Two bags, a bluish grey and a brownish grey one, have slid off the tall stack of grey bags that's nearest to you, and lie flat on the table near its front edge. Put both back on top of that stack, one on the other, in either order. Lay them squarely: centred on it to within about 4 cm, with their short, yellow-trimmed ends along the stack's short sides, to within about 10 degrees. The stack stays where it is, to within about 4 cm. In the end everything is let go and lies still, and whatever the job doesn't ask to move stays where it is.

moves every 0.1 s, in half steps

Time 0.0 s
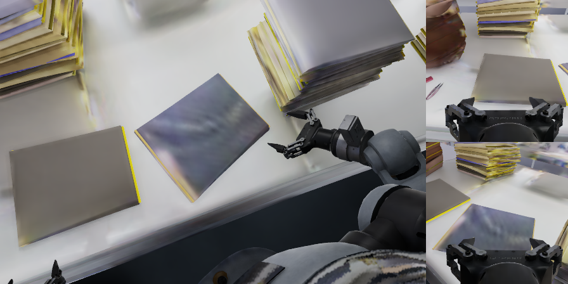C566 R541706353432555548554494584102e631672237 L394713264466559573591500543102e460659127

R483514507488510514492
R467530516478518528493
R448544525469526542485e455552508
R442554530462532547489e448554508
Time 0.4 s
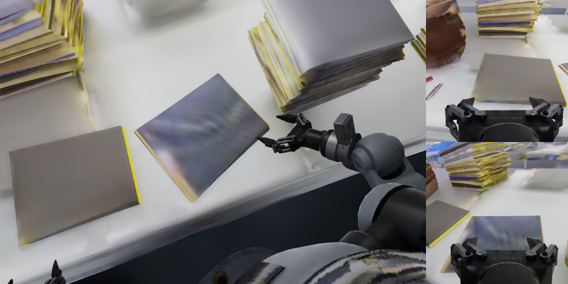C566 R535710356428549550563515576094e626678237 L394713264466559573591500543102e460659127

R438562525460532547483
R437560527460532547488
R433560534458534546482e408560499
R429562536456536542487e408552506
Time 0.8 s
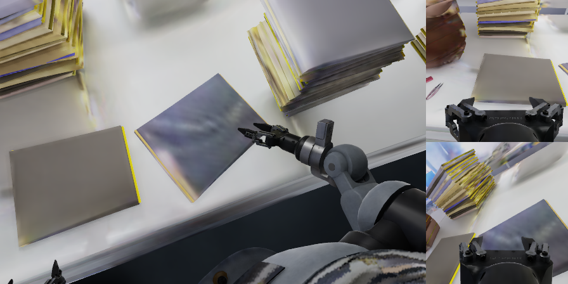C566 R523721362426539555566556550074e609690236 L394713264466559573591500543102e460659127

R424570532453534533488
R417572532448536529493
R409568539445536520500e443542558
R409576536441530508500e452542583
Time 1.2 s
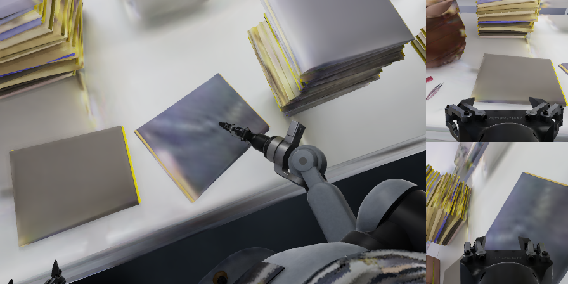C566 R508737369434546559560580505063e591700241 L394713264466559573591500543102e460659127

R406570537442526503500
R408568538442526499500
R425550531455520498500e436526595
R444532524468514500500e462514579
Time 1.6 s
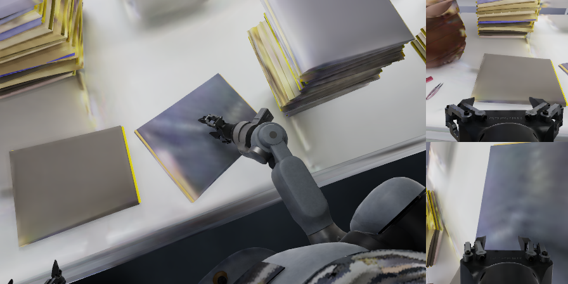C566 R492750375443568547557574463062e577707260 L394713264466559573591500543102e460659127

R476522513484506499500
R489508505
hold
hold
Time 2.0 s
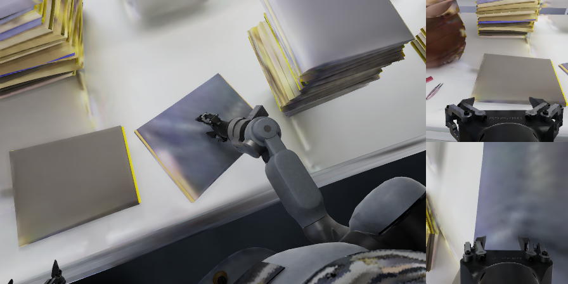C566 R489753377445571544556570457062e575708265 L394713264466559573591500543102e460659127

hold
R498518499
R500538500
R501544498e542498520 Le474464492
R502542497e554496528 Le466452489
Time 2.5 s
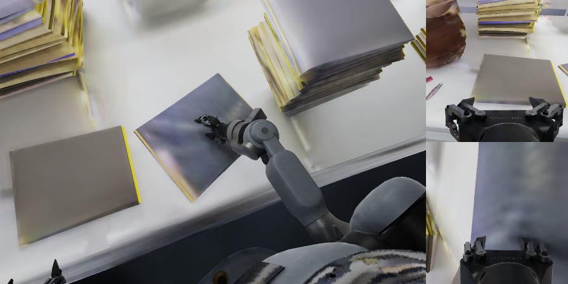C566 R488757378444570544555571456062e577708267 L394713264466559573590499543102e458657127

R506530495
R509524491
R518518467
R526518442
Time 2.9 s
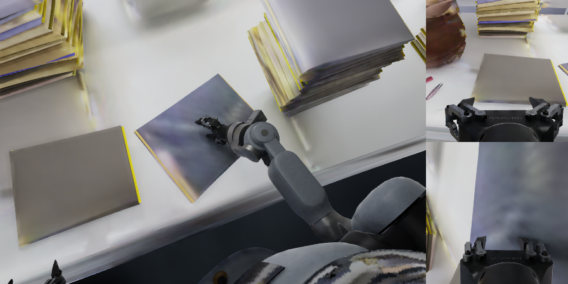C566 R489758376444570545555572458061e584707267 L394713264466559573591500542102e454654127

R537518409e577480446 L495512518498504499500e443460509
R541514389e597470441 L490524539496510499500e408452524
R545514380 L482546561493518500500
R543514379 L476558576491520499500
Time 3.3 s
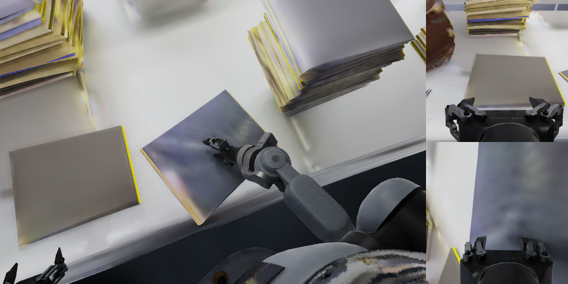C566 R495759359444570545555572458061e596703257 L393717272472561574594500535102e441648131

R545514380e586448436 L468562578490520500500
R545514380e595440447 L466562576490522500500e417520588
R545514380 L466562576488522499500e455570586
R545514380 L464560580490520500500
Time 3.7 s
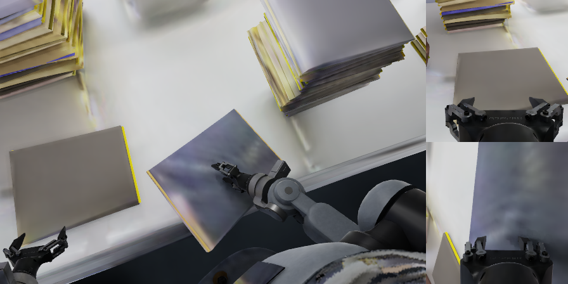C566 R504759336444569546555572458061e613691244 L388730291487566574599502516102e422654152

R537514404e567444474 L464558582491518499500
R529514427e562456502 L464560580491518499500
R533486445505500503500 L462558579491518499500
R541460448511502512500 L463562574491518499500
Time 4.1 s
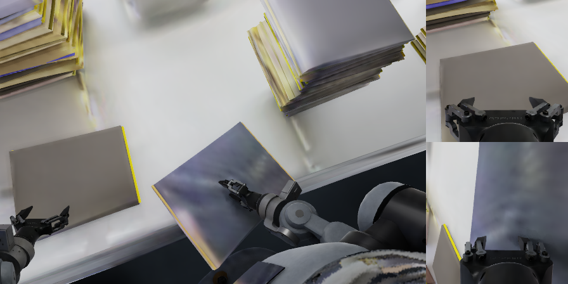C566 R509757324443567548553575459060e624680238 L384741309499570571600502500102e418667174

R572458431520504524500e579384450 L464560570491516499500e472514614
R600466419527508531500e576368451 L463562567491516499500e475506617
R624500392525508530500 L463562564490516500500
R627510388525508530500 L464564563491516499500
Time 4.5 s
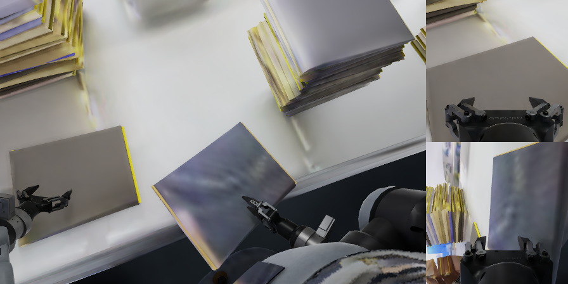C566 R526747309432538562529592476060e634661229 L380752325509574567599501485102e414670198

R607554409527510531500 L466554549493512500500
R584598429529510532500 L464548534493506500500
R542608464521508522500e439614531 L473530511
R516600487512504514500e447604548 L483514496
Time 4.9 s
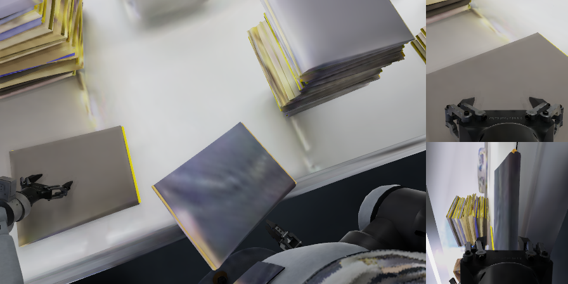C566 R540759298431513571510599491060e627669228 L377758333513576564598500479102e415669216

R498552496507500507500 L489508488
R501526498 L496504492
R501504496 L495504494
L495504494
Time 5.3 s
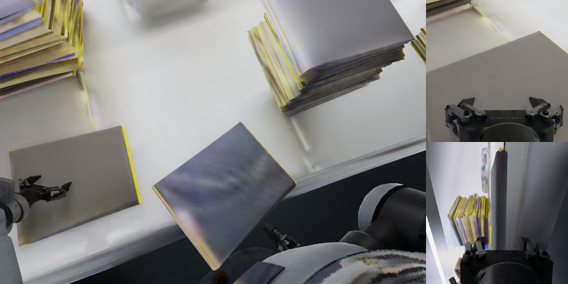C566 R540766298431509571507600494060e623677231 L376758332513576564598500480102e415669216

L496504495
L500502497
hold
hold
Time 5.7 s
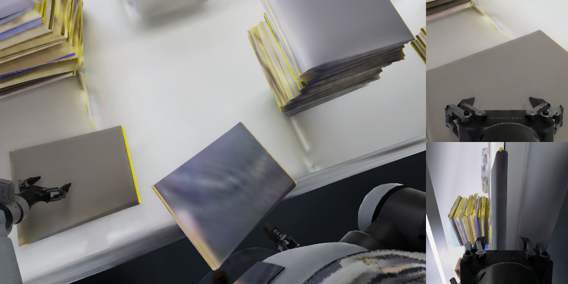C566 R540766298431509572506600494060e623677231 L375759332513576564598500480102e415669215

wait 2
R485500514
R469502527500502500500
R457498541500502500491
R456496542500502500491e502520533
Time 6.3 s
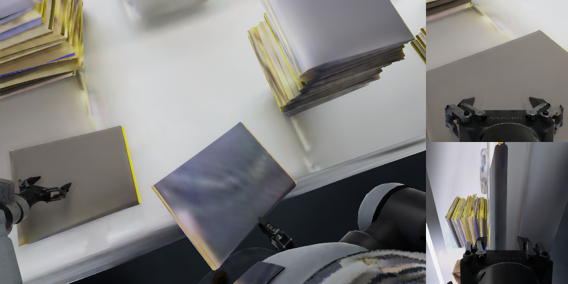C566 R534767303432510573507600493057e622679233 L376759332513576564598500480102e415669215

R463494540502500501487e507520539
R461494531502496501492
R479496520500498500460
R491496509502500501460
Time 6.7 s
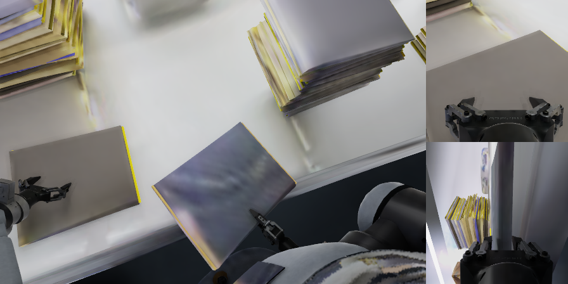C566 R529766309431509572507600494028e622682238 L376759332513576564598500480102e415669215

R500500500500500500462
R500502500500500500481
R501506498498500499485
R501506498498500499486
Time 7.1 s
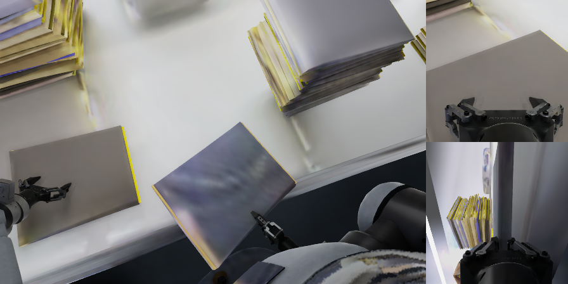C566 R529765309431508572506600495014e622681238 L376759332513576564598500480102e415669215

R501506498498500499486
R501504498
R501476498500500500490
R501448498503500502490
R501404498507500507490e546456500
R499376502510500510490e553446501
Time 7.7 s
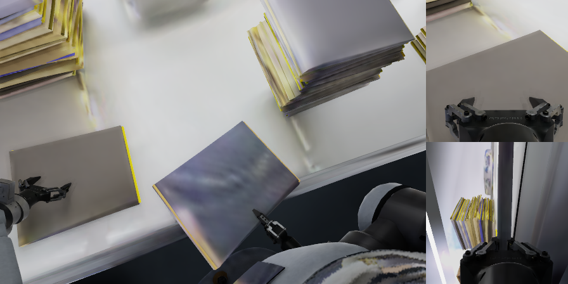C566 R530755309432507573505600496013e627676237 L376759332513576564598500480102e415669215

R494384501510498510490
R493410500509498509490
R497448505505500506490
R497472505504500505490
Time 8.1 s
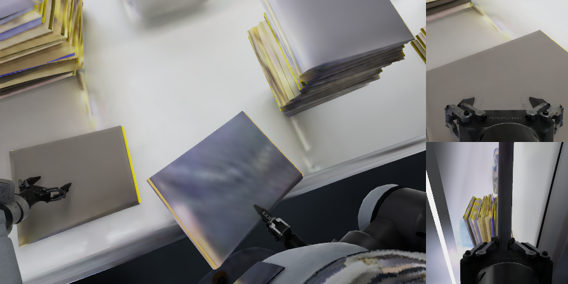C566 R529743308431502572502600498013e633670236 L376759332513576564598500480102e415669215

R498484503
R498484503
R498484503
R498486503
R499490502
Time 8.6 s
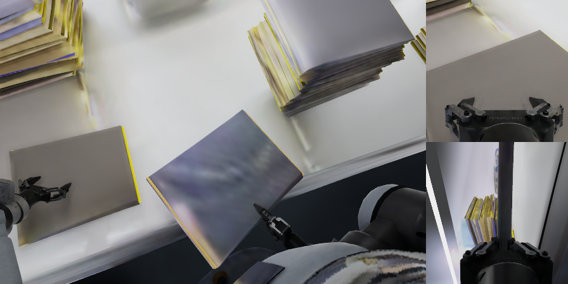C566 R529742308431501573501600499014e633670236 L376759332513576564598500480102e415669215

R499494502
R499496502
hold
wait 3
R493480507 L500518500
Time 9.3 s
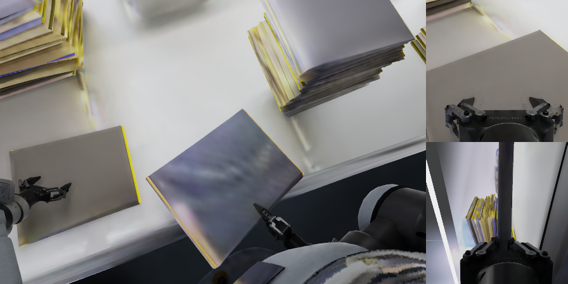C566 R528741309431501572501600500014e633669237 L375759332513576564598500480102e415669216

R486460517 L500538500
R474422531 L500544497
R464396541 L498538496
R457370548 L495520497
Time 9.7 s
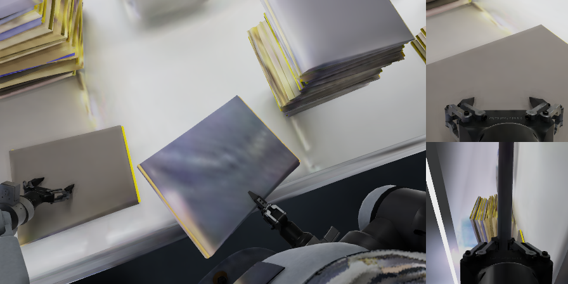C566 R524729314431502572502600499014e637665238 L376764332513575564598500480102e416671219

R455364551 L497514493
R455362554503502502490e514476498 L519512494
R458362556e506486495 L541510497
R478368570502504504490 L584510502498498499500
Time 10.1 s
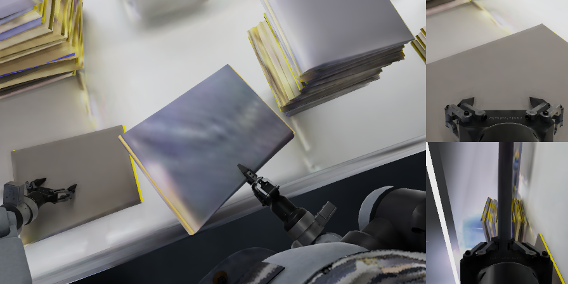C566 R515701327432501573501600500013e640660239 L379765333511576564598501483102e417673215

R493372580502506504490 L615510507498496499500
R521392595502508501490 L634506511498498499500
R543406606502510501490 L636504512500498497500
R567434610503510500490e512484511 L631502511500498497500
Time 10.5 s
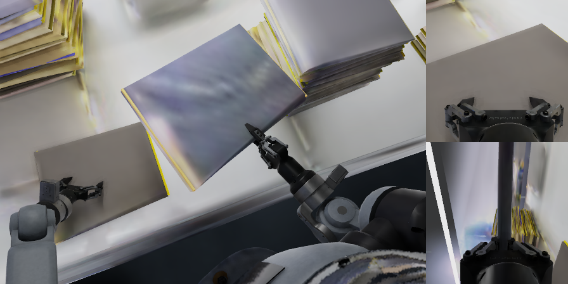C566 R520682346436500577500600499013e644658244 L401766335507576564599501488102e422679205

R580452609503512500490e507486500 L628504509500498497500
R597476609501514498490 L631504508500498497500
R602488605501514498490 L633504505500496497500
R609506605502514497490 L631504501497496498500
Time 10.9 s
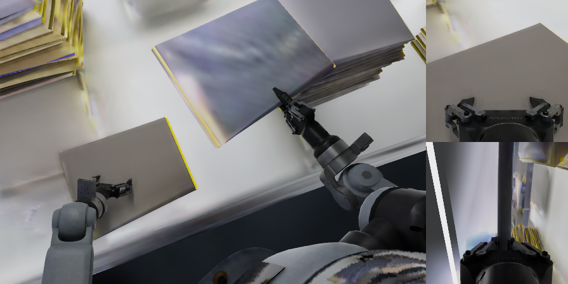C566 R538676367442499582499600500013e645656245 L423766336504576564600501492102e428686201

R613512603502514497490 L630504498495496497500
R616516603501516496490e495516507 L627504496495496497500
R613512603500516497490e494524513 L628506492494498498500
R616512603501516498490 L624506486493498500500
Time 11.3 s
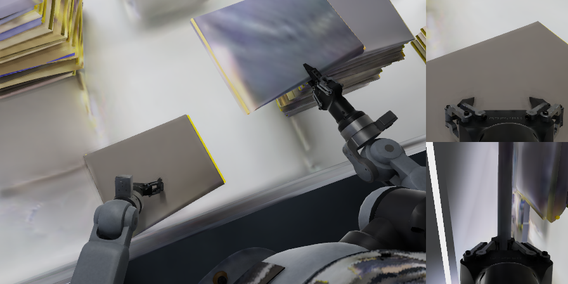C566 R559678386450500587500600500013e645658248 L446766336502578562600500497102e430688202

R616514603501514498490 L624506484493498500500
R618516604500516497490 L626506480491498499500e502500536
R616514603500516497490 L627506479491498499500e510506541
R611516599498514499490e497526547 L624506476490498500500
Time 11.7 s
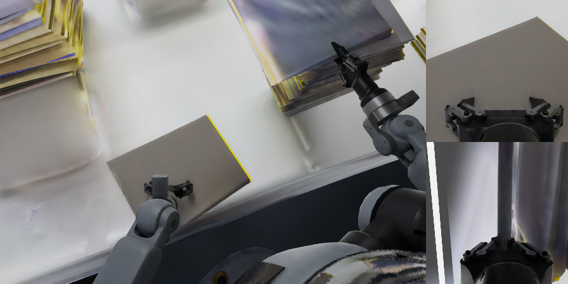C566 R580681406458500591501600500013e646661256 L468766333498581558600501502102e431688208

R611518597498514499490e495526550 L625506475490498498500
R592524578497510498490 L625508475490498498500e544526538
R569532558492506497490 L620508474488496499500e550526540
R551538543489504495490 L616508474490496498500
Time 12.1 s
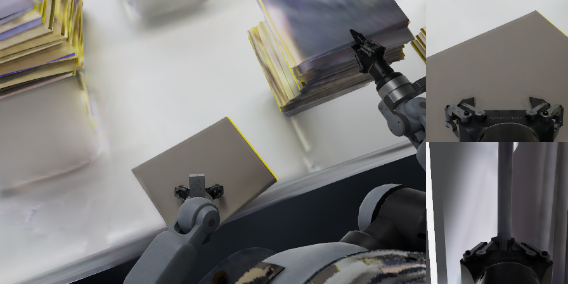C566 R595686419463504593502600496013e646663264 L491766330496585553600501506102e441694216

R545538536489504495490 L610508475491498499500
R528522522494502498490 L580508480493498500500
R515510510 L557508484494498498500e510498534
R505502503e494510498 L521508490e488488528
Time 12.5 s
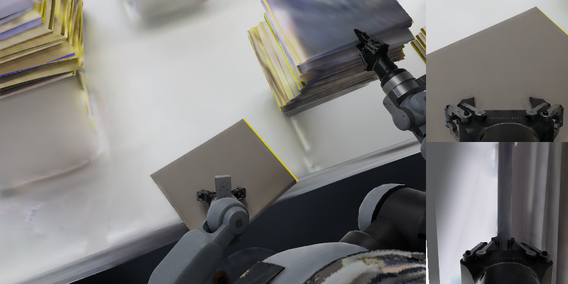C566 R599689423463508593504600493013e646663267 L505766327496587550600500508102e449697220

R503502502e495510497 L506508495
R506502502 L500506497
R506500502 L500506497
R504500501 L500506497
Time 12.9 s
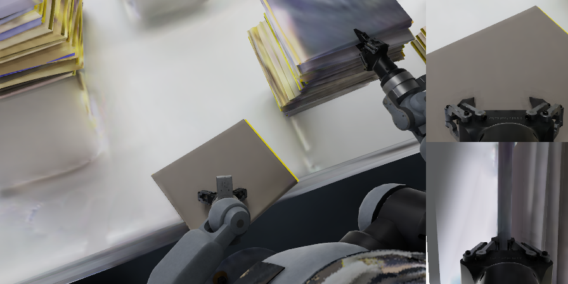C566 R599689423463508593503600493013e646664267 L506766326496587549600500508102e448696222

L500506497
L500504497
L500504497
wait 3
R500498500492500497518 L498472499
R500496500487500494518 L496440499
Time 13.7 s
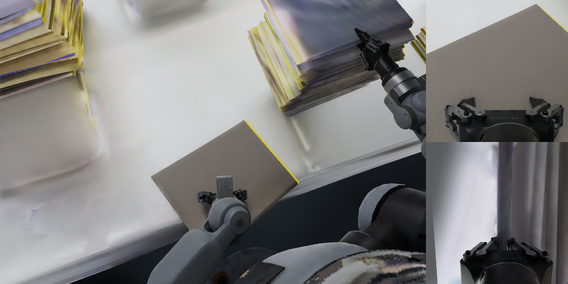C566 R600689423464512593504599489019e646662267 L506765325496588547600501507102e446696222

R497500498476498488521 L471414507506498499500e457474509
R495506497464498485511 L450402509510494500500e437462507
R495502497459498481513e513472524 L403424499514488505500
R493500495458498480509e508484535 L388444490518486503500
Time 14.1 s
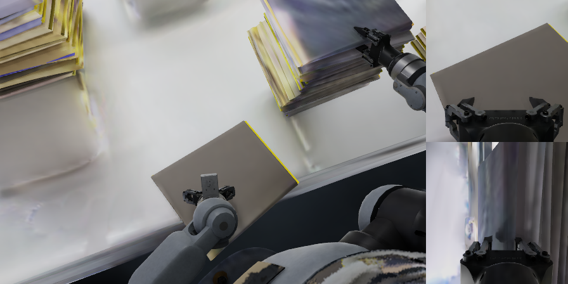C566 R601692422467540585515592463039e650656269 L492752323492586551599502513102e436689219

R504492473474500489506 L365460484517482504500
R512488452489498495500 L371458486518482503500e419440434
R524506431492498497500e484526433 L371458486518484503500e423432436
R526504431e477536428 L368460483517484504500
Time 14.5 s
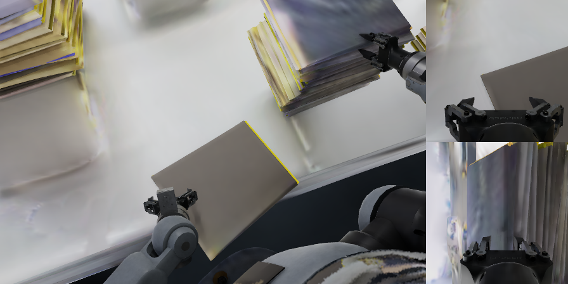C566 R604691413468550581520587454042e649657263 L464747318483580557597502526102e421679203

R527496419502494504512 L369460485517484504500
R532500405505486503512 L368460486518484505500
R518524386505486503516e465504386 L369460485518482505500
R495542377508486503510e454502380 L369462482517482504500
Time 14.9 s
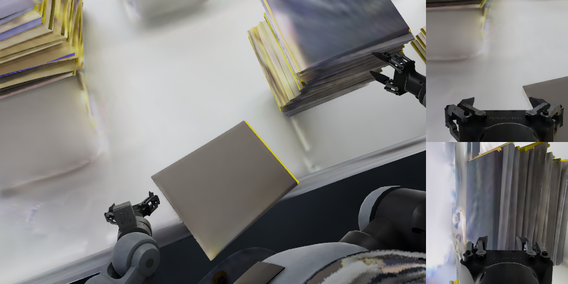C566 R608692394460544580522590461058e642659244 L437742313473573562593502538102e414668188

R456558377507488505506 L368462483517484504500
R439572382504490505500 L365464484515482506500
R421572386504490508500e457474411 L383468487514484505500e501474450
R423570390504492508500e464460422 L400472489514488505500e505482457
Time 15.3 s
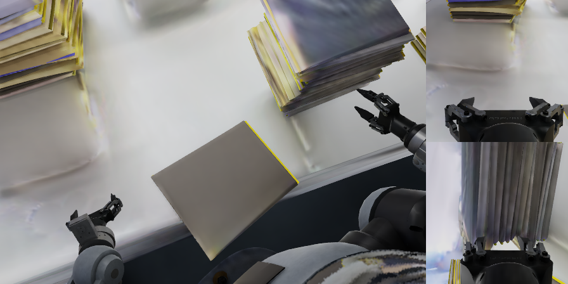C566 R597704372453538580521592468061e632659224 L412737309464567565588500548102e412660177

R423578383501490506500 L431478494509492504500
R426574385503492507500 L457482499505494503500
R427572388504492508500e464468446 L485484507
R426570390503492509500e483456461 L494486508
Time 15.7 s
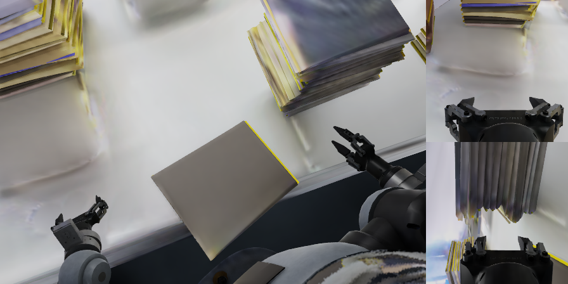C566 R582717350446532578520595475061e623654211 L404736307461565565586501551102e412658173

R430580383501492506500 L500486510
R432578384503492507500 L500486510
R431576386501494508500e500478490 L500486510
R432578387501494506500e513482502 L500486510
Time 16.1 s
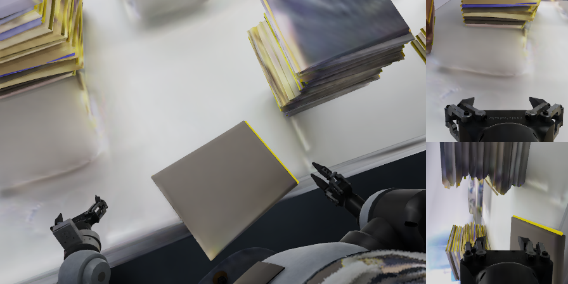C566 R570729332442527577518596480061e620650206 L404736307461565565586501551102e412658173

R427580381501490506500 L501488508
R429578382503490507500 L501492506
R430584398504494508500e496538517 L500496503
R428592408506494509500e497558529
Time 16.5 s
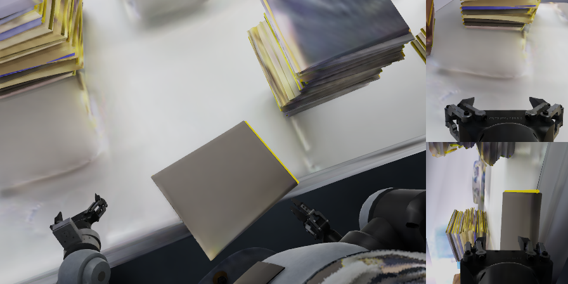C566 R554745308436519575514598487061e618655208 L404735308461564566586500551102e412658174

R426602431508494510500
R429610451509498511500
R446590472506500509500e475592553
R459572479503500507500e491568555
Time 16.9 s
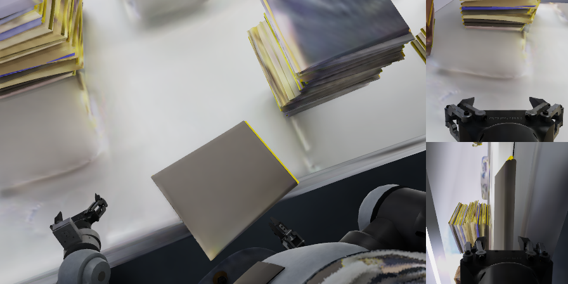C566 R543761301435510575508599493061e613671215 L404735308461564566586500551102e412658174

R480538483
R488518489
R499504494
R501502496
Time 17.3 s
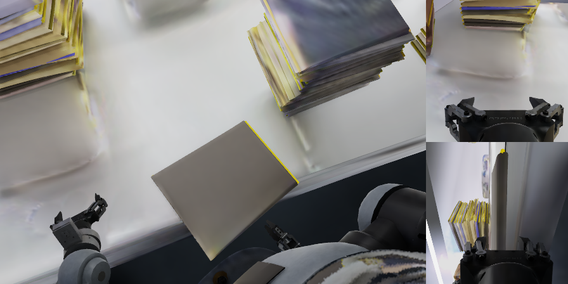C566 R541766300434509575506600494061e613676219 L404735308461564566586500551102e412658174

R501502496
R500500497
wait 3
R481502513
R462502530
R449496545502500501491e508524535
R448494549502500501491e515526545
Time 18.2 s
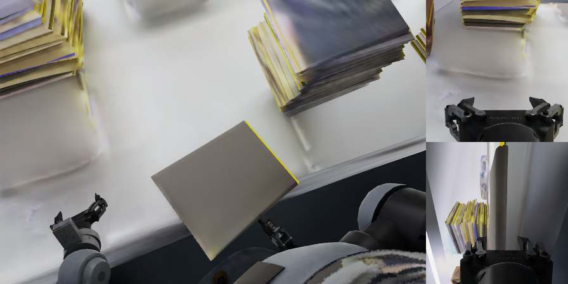C566 R535767305435510575507599493057e613679223 L404735308461564566586500551102e412658174

R453496543502496501487
R458494539500498503491
R476496524500500503460
R488496511502500501460e509506518
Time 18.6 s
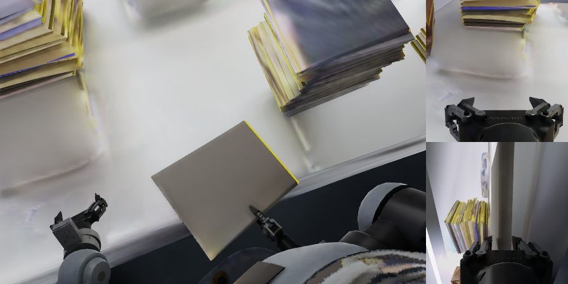C566 R529766311434509574507600494037e613682227 L404735308461564566586500551102e412658174

R497500500500500500463e513502516
R497500498500498500481
R497502498500498500484
R498502499500498500485
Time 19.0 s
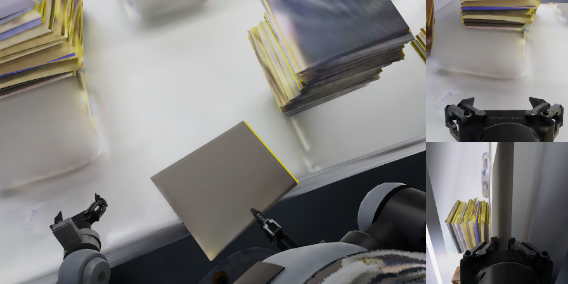C566 R528766311434509574506600494015e615682229 L404735308461564566586500551102e412658174

R500502500500500500485
R500474500502500501490
R500446500503500502490
R500404500507500507490
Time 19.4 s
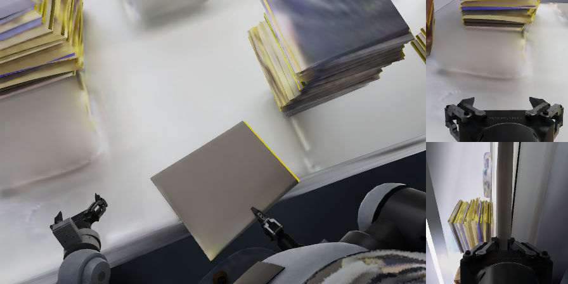C566 R528760311434508574505600495013e618679228 L404735308461564566586500551102e412658174

R500378500510500510487e564446506
R499390504509500509487e564454523
R494416498507498507487
R494454498504498505490
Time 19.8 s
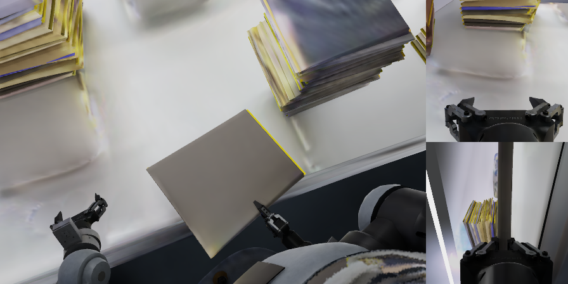C566 R529744312434502575502600499013e627671229 L404735308461564566586500551102e412658174

R497478500e510494507
R499490502
R497492500
R497492500
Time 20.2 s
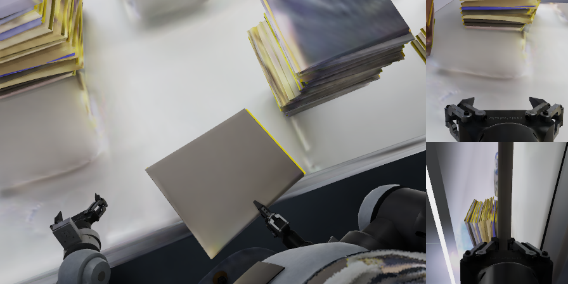C566 R528742311433501574501600499014e628670229 L404735308461564566586500551102e412658174

R499492502
R499492502
R499494502
hold
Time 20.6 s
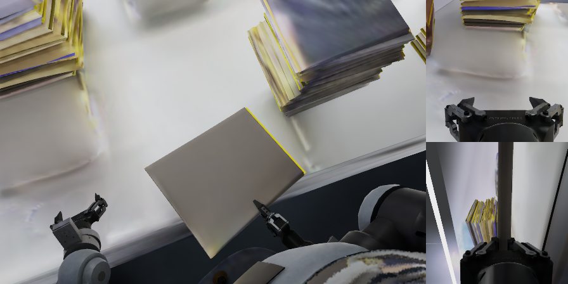C566 R528741311433501574501600500014e628670229 L404735308461564566586500551102e412658174

hold
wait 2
R498476503503502502490
R497452505507502505490
R493408510510500510490e529472511
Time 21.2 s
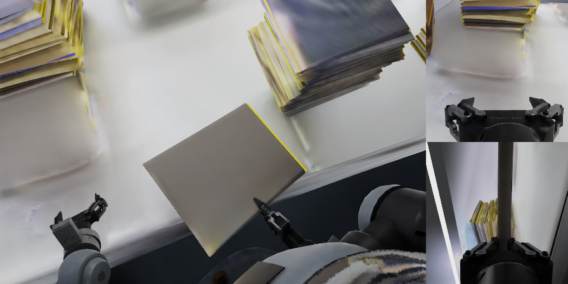C566 R528734312434497575498600503014e629668229 L404735308461564566586500551102e412658174

R492376514514500512490e539462515
R489354516516500516490
R487350515516500516490
R499352529515502513490
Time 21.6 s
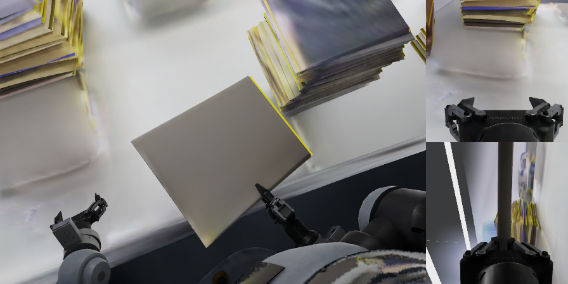C566 R526707316435483574489598513013e636661231 L404735308461564566586500551102e412658174

R510356541514504512490
R530374565510506510490
R547390584507508507490
R562418599503510502490
